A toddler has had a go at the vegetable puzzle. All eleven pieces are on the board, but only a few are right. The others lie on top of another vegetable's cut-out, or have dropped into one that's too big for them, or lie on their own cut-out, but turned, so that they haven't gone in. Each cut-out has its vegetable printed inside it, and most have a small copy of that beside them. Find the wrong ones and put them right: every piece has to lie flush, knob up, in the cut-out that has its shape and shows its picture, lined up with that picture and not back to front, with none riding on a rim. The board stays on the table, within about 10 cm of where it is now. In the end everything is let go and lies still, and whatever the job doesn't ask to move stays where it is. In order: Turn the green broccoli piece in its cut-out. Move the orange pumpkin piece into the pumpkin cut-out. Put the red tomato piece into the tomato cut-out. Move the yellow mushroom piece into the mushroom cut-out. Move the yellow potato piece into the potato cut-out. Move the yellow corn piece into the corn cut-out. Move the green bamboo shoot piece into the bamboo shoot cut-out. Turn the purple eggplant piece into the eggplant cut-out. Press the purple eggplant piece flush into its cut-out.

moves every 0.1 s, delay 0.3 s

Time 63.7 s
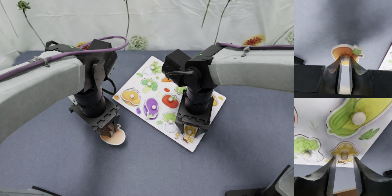C560 R535642305513599498594487468033 L478634301500600500566500575013

R472474520503508504500
R474480518502507503500
R473491517500507501500
R472497514498506500500
R473497514498506501500
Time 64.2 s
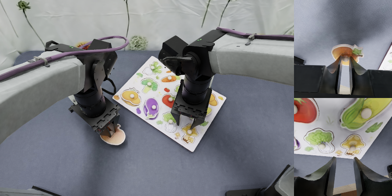C560 R527635313508600502592493462033 L478634301500600500566500575013

R469496518500506502500
R468495519500507502500
R471495517499506501500
R469496517499506501500
R469496517499506501500
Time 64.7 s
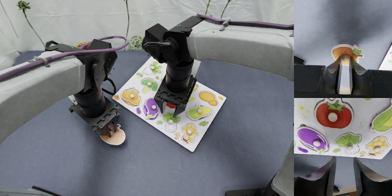C560 R517635320507600501590494457033 L478634301500600500566500575013

R472497515499506501500
R471498516499506501500
R470498516498507501500
R472498515498506501500
R475502512498506501500
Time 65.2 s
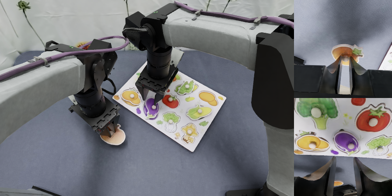C560 R505635329504600502587498451033 L478634301500600500566500575013

R482505507497506500500
R484506505498506500500
R489509502498505500500
R493510499498504500500
R495510498499503501500
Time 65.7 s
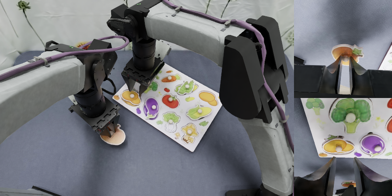C560 R495637336501600502584500445033 L478634301500600500566500575013

R495509499
R495511499
R495512500
R495513500
R495513500
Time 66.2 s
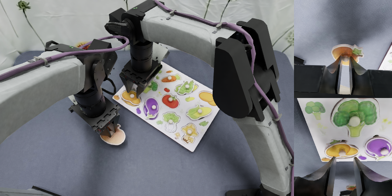C560 R494640336502600500582499443033 L478634301500600500566500575013

R496511500
R496508500
R496508499
R496507499
R497507499
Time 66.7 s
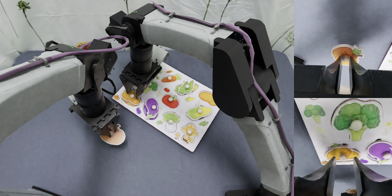C560 R494642336501600501582500442033 L478634301500600500566500575013

R497506498
R498504498
R499501499
R499500500
hold
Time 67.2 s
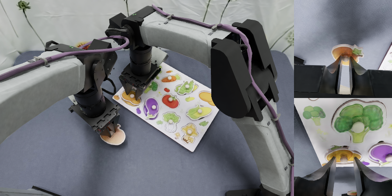C560 R493644336501600501582500442033 L478634301500600500566500575013

hold
R500500500500501500467
R501500501500501500467
R501500500500501500484
R501500500500500500488
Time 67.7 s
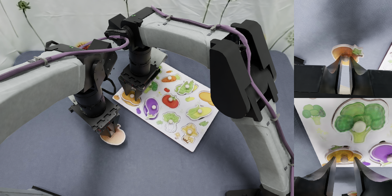C560 R493644336501600501581500442016 L478634301500600500566500575013

R501500500500500500488
R501500500500500500488
R501492500
R501484500
R502476500
R504469500500501499490
R518467501500502499490
R533469501500503499490
R533472499
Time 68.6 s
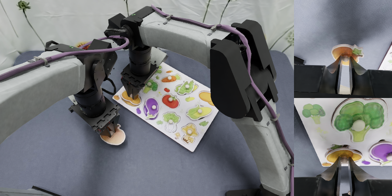C560 R493642336501600500581500442013 L478634301500600500566500575013

R539470503502503501490
R540469507504501503490
R537472505504500503490
R537474509505499503490
R537477510506499504490
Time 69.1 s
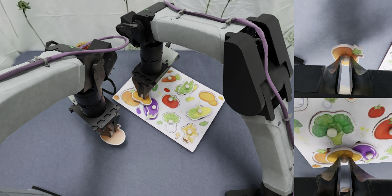C560 R505640334505600495578493437013 L478634301500600500566500575013

R534478508506499503490
R537478508507499503490
R538477510507499503490
R535478509507498503490
R537479510507498503490
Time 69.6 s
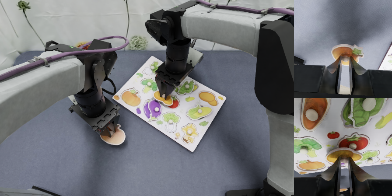C560 R520639334505600493575491434013 L478634301500600500566500575013

R539480509507498502490
R536481507506498502490
R539480508506498501490
R541481508507498501490
R538482507506498501490
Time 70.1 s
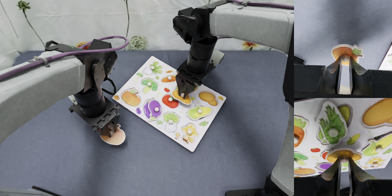C560 R537638335504600493572492431013 L478634301500600500566500575013

R536485507506498500490
R530487508507498500490
R526489506507497499490
R520491506507498499490
R514492507507498499490
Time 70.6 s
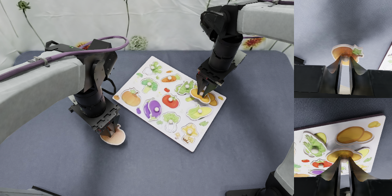C560 R549638335503600492570492429013 L478634301500600500566500575013

R511493508507499498490
R510492508507499498490
R509493508507499498490
R509495507506499498490
R508495507506498498490
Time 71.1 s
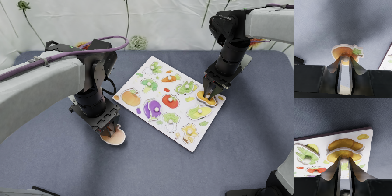C560 R553641335503600493570493429013 L478634301500600500566500575013

R508495508506498498490
R508494508505498498490
R508492507505499498490
R508492507505499498490
R508492507505499498490
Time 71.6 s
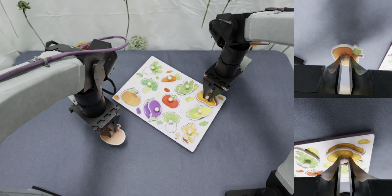C560 R553643335503600494570494429013 L478634301500600500566500575013

R508492507505499498490
R508492507505499498490
R507492506505499498490
R506492505504499498490
R503493503503499499490
R500495501
R499497500
R498498499
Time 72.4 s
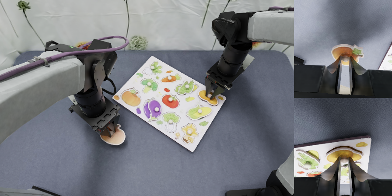C560 R555642337505600498570495429013 L478634301500600500566500575013

R498498499
R498499499
R499499499
R498499499
R498499499
R499499499
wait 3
R499502498498500500508
R499505497
R500508497496500500500
R500509496496500500500
R500509496496500499500
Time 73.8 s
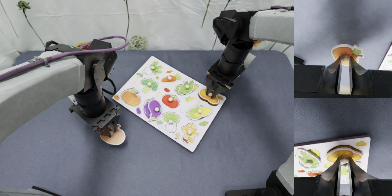C560 R555641337505600499571496429013 L478634301500600500566500575013

R500508497496500499500
R500508496496500499500
R500508497496500500500
R500508497496500500500
R500508497496500500500
R500507498497500499500
R500505499
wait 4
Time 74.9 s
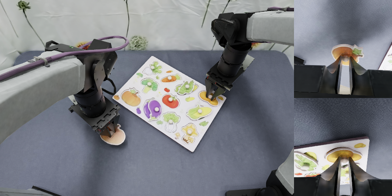C560 R555643336506600495571493429013 L478634301500600500566500575013

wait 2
R500500503
R500499505
R500499505
R499499504
R499498502
R500497502
R500497502
R500497502
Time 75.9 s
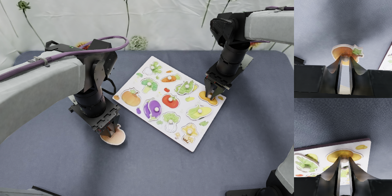C560 R555643337506600494571492430013 L478634301500600500566500575013

R499499502
R500500502
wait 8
R500500501501500501520
R500500501501500501520
R500500501501500500513
hold
hold
hold
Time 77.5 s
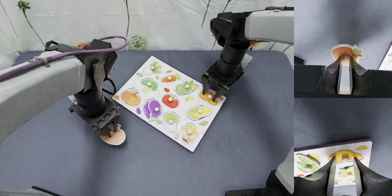C560 R555644338505600496571493429032 L478634301500600500566500575013

R500492498
R500484498
R498477495500502501500
R496471493501504501500
R491471486502505502500
R486473479503507502500
R483481472502508502500
R479490465500508502500
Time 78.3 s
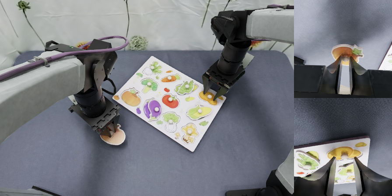C560 R555640337505600496569494428032 L478634301500600500566500575013

R479497467500508503500
R481500473501508503500
R484499483503507503500
R487502492504506503500
R490504496504506502500
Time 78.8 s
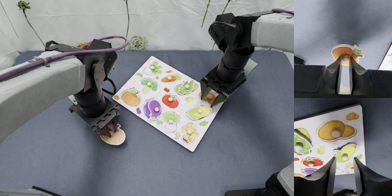C560 R549637325503600497564495424032 L478634301500600500566500575013

R492506497503505502500
R492504497503504502500
R493503499503503502500
R494503499503502502500
R494504500503501502500
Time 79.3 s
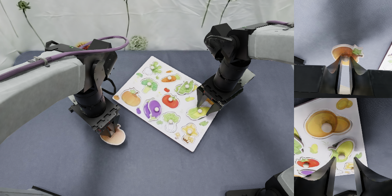C560 R547641323502600498561497420032 L478634301500600500566500575013

R495504499
R495502499
R495500498
R495499498
R496499497
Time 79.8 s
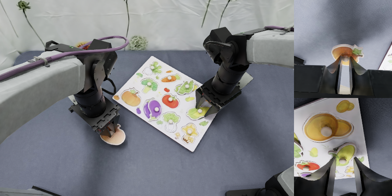C560 R547643323502600500560499420032 L478634301500600500566500575013

R496499497
R496499496
R496498497
R497498499
R499498500
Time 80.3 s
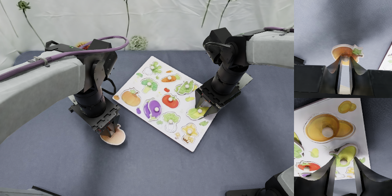C560 R546643323501600500560499420032 L478634301500600500566500575013

R500498500
R500498501
hold
hold
hold
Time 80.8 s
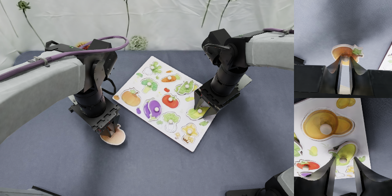C560 R546643322501600500560500420032 L478634301500600500566500575013

R500500501500500500467
R500500500500500500467
R500500500500500500484
R500500501500500500488
R500500500500500500488
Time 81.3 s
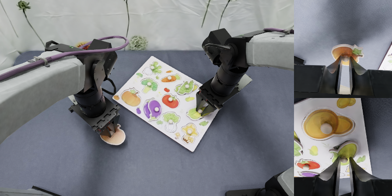C560 R546642322501600501560500420013 L478634301500600500566500575013

R500500500500500500488
R500492500 L502498507501503500490
R500484500 L505495515501505500490
R502478502 L510495529501507501490
R504474503499501500490 L513496539501509501490
R504478502 L511499532500508501490
R515483507 L510500530500509502490
R527487514497501499490 L511500532499509502490
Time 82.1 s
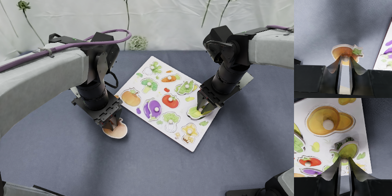C560 R545638324500600502560502420013 L481633310500600502568498574013

R529489516 L510500528499509502490
R531495517497499498490 L510501529499509502490
R532501516495497498490 L510502527498509503490
R530505514495497498490 L510502526499509503490
R533507517495497498490 L509505523499509503490
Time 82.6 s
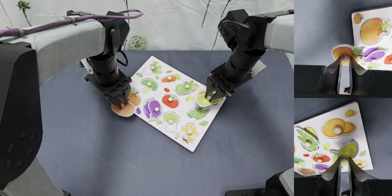C560 R552632330499600505555505417013 L485633324501600504573497569013

R533506517495496498490 L506507517498509504490
R530505518495496499490 L505507516498509504490
R528506515495496499490 L503510510498508504490
R523507510494496499490 L501511503498508504490
R520507507494496499490 L500512500498507504490
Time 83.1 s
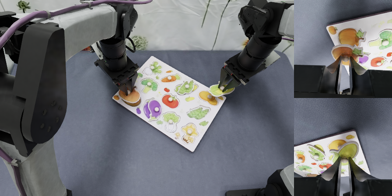C560 R565632341500600506554505416013 L489634336501600505578496562013

R517507506494497499490 L500511501499507504490
R515507503494497499490 L500510502499506504490
R513508502494498499490 L500509504500505504490
R512510500494498500490 L500510504501505504490
R511512500494498500490 L500511504501504503490
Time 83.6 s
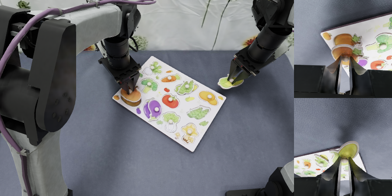C560 R571631345500600505555504417013 L489636336501600503581498558013

R510513500494499500490 L500513505501504503490
R509514502495499500490 L500515505501503503490
R507512501496498500490 L500515505501503503490
R506510501496498500490 L500512504502503503490
R505508501497498500490 L500510503502503503490
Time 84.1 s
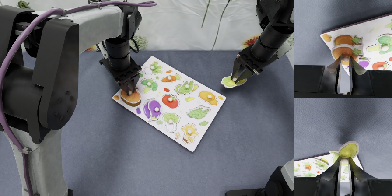C560 R574633346500600503555503416013 L489638336500600502582499557013

R505508501497499500490 L500510503501503503490
R505508501497499500490 L499510502501503503490
R504508501497499500490 L499510501501503503490
R503508501497499500490 L499509501501502503490
R502505500 L499507500
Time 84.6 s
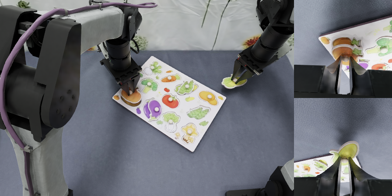C560 R574633346500600503555502417013 L490639337500600503582498557013

L499505500
L499502500
hold
hold
hold
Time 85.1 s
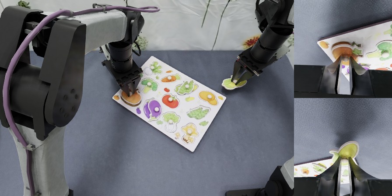C560 R575635347500600501556501417013 L489641337497600504584500555013

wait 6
L500501499
L501503499499501500490
L501503499
L501502499
hold
hold
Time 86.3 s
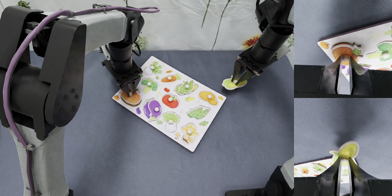C560 R575635346500600500556500417013 L489641337497600504584500555013

hold
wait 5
L500503499499500499508
L499506498
L499507498498500500500
L500506498
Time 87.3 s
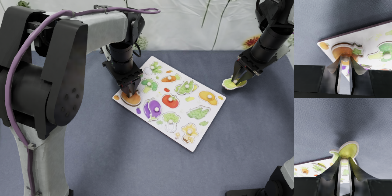C560 R575635346500600500556500417013 L489642337497600503584501554013

L500504499
hold
hold
hold
L500501500500500499519
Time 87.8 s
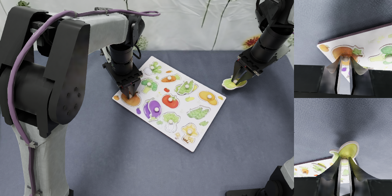C560 R575635346500600500556500417013 L489643336496600502584502554013

L500501500500500499519
L500501500500500499513
hold
hold
hold
L501491500
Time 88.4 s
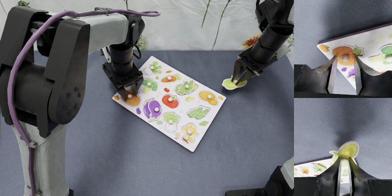C560 R575635346500600500556500417013 L489643336496600502584502554032

L501483500
L503476501500496500500
L505469501500492499500
L519468504500487499500
L532470504500482499500
L532476502499484499500
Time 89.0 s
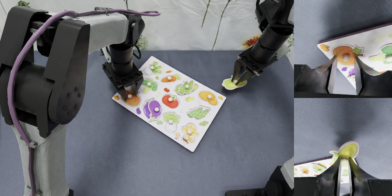C560 R575635346500600500556500417013 L490641337497600502583502556032

L536486499498484499500
L535495498495482500500
L538496500495481500500
L543494503497481500500
L544492502497481499500
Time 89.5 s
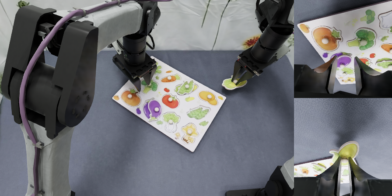C560 R575635346500600500556500417013 L503636341498600504573498568032

L542492502497481499500
L541493501496480500500
L540494500495479500500
L535495498495480500500
L528498496495480500500
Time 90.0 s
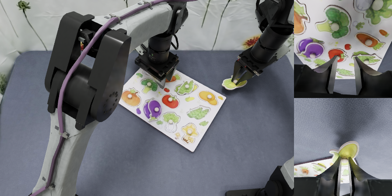C560 R575635346500600500556500417013 L522636345500600505559496580032

L521500494495480501500
L517501495495481501500
L512505495495483501500
L507506494496486501500
L503507494496489501500
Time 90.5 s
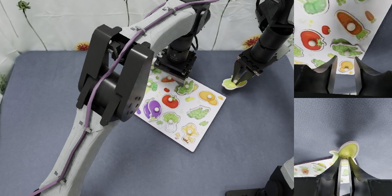C560 R575635346500600500556500417013 L533637347500600504544496590032

L502505494497491501500
L501508494497493501500
L501511494497495501500
L502511495498497500500
L504509497
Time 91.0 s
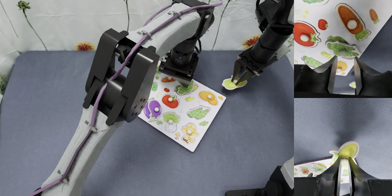C560 R575635346500600500556500417013 L534640347499600502533498594032

L504506498
L505501499
L505500499
L504500498
L503500498
